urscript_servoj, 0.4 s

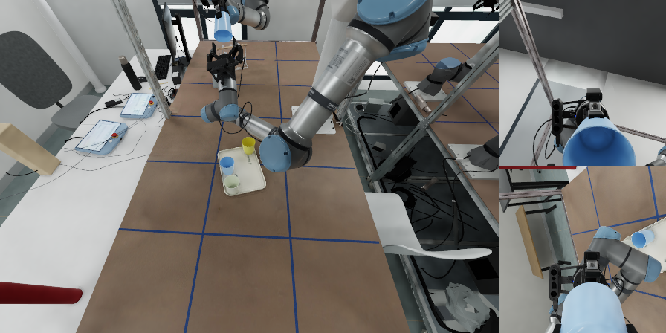R joints 58 -19 75 -32 151 124, 525 115 600, -12 84 -53, -24 -54 -80, 65. L joints -52 -128 -75 -235 -95 -63, 516 176 559, 10 -84 54, -96 5 26, 87. Camera 377 1052 914, 3 -58 -82, -100 -4 -1
servoj([1.0048, -0.3373, 1.3154, -0.5506, 2.6432, 2.1594]) # right
rq_move(67) # right
servoj([-0.9014, -2.2319, -1.3130, -4.1051, -1.6624, -1.0925]) # left
rq_move(2) # left

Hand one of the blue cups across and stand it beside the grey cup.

servoj([1.0126, -0.3320, 1.3181, -0.5559, 2.6489, 2.1640]) # right
rq_move(182) # right
servoj([-0.9101, -2.2207, -1.3251, -4.1017, -1.6652, -1.0996]) # left
rq_move(0) # left
